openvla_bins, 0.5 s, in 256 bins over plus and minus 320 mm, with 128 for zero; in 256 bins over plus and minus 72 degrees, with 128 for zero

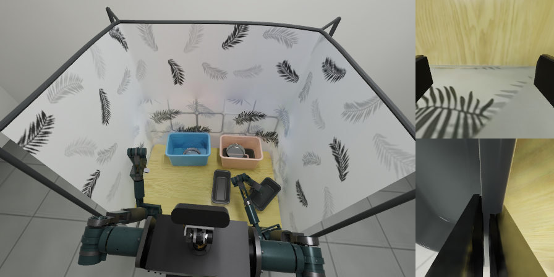R 355 356 1302, 47 45 76, -66 -38 64, 2. L -426 244 1212, -2 60 80, -7 80 -60, 80. Camera 1281, 1 -62 -78

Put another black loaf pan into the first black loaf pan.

102 110 105 127 118 119 0 128 128 128 128 128 128 253
